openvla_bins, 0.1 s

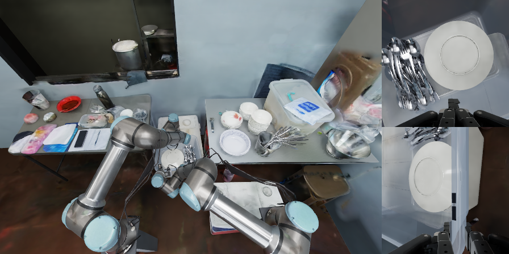R -237 357 1319, -9 6 99, 15 99 -5, 23. L -123 123 1418, 1 62 78, -98 -15 13, 0. Camera 971, -1 -62 -78

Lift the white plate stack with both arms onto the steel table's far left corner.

128 128 128 128 128 128 0 132 137 148 134 128 127 1
